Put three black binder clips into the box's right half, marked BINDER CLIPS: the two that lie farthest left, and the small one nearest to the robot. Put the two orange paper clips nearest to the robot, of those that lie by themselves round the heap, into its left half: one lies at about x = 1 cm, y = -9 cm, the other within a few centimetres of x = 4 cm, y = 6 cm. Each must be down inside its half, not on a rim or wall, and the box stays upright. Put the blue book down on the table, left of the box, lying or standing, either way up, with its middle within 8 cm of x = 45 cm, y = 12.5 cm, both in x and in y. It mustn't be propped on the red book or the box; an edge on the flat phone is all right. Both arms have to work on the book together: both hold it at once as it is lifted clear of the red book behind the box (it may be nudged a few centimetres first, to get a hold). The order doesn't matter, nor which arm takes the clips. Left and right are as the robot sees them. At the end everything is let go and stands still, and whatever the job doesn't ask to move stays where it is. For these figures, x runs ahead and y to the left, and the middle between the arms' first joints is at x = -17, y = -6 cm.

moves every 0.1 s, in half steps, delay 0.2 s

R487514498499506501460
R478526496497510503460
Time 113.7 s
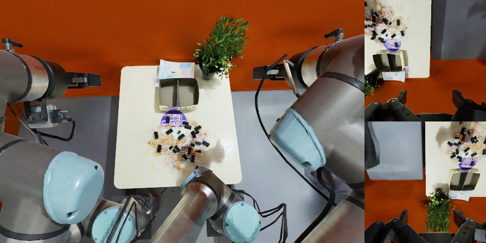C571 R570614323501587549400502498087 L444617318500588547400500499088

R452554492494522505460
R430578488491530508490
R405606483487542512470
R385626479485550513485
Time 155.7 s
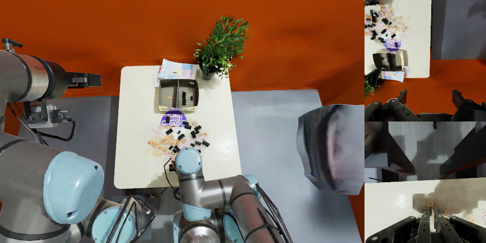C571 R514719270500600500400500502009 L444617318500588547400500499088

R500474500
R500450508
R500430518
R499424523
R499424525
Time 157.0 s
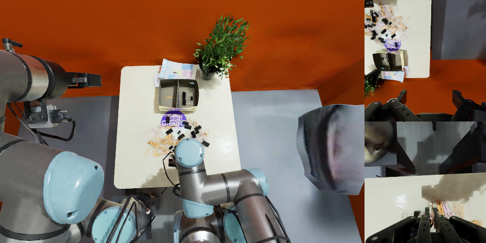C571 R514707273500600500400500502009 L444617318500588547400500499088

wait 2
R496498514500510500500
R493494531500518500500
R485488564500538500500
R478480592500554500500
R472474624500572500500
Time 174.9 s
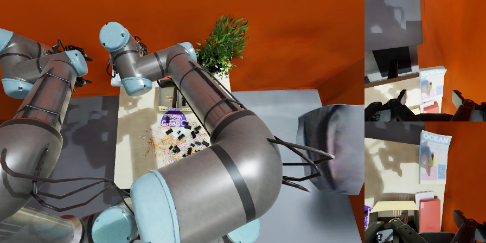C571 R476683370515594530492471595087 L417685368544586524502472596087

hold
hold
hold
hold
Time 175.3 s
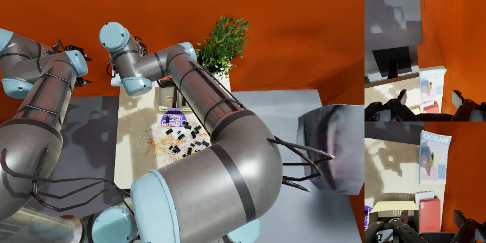C571 R476683370515594530492471595087 L417685368544586524502472596087

hold
hold
hold
hold
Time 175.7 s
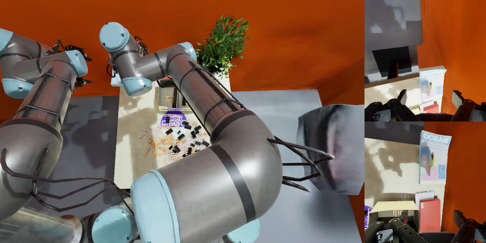C571 R476683370515594530492471595087 L417685368544586525502472596087

done
